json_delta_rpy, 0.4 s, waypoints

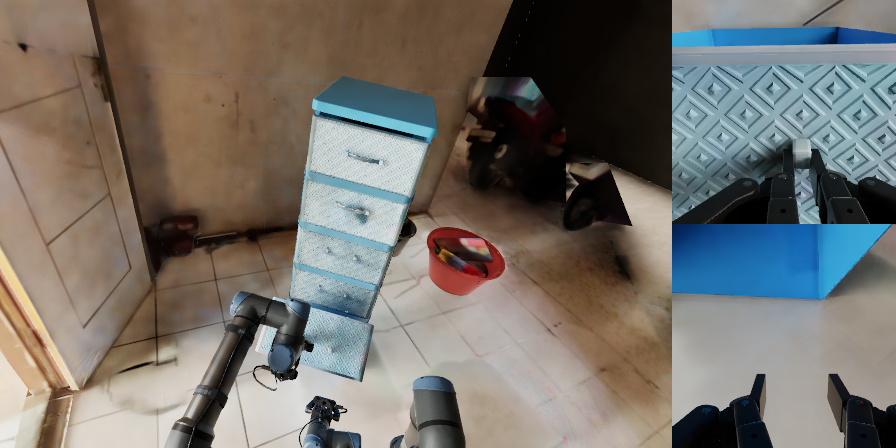R 385 -81 80, 78 -24 -58, -26 -96 6, 48. L 434 71 436, 68 -19 -71, 27 96 0, 14. Camera -272 144 1465, 81 -14 -57, -5 -98 17

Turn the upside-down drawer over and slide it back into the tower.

{"right": {"position": {"x": 53.1, "y": -76.5, "z": -8.8}, "rotation": {"roll": -1.2, "pitch": -11.2, "yaw": 2.1}}, "left": {"position": {"x": 2.3, "y": -0.5, "z": 1.2}, "grip": 0.00}}
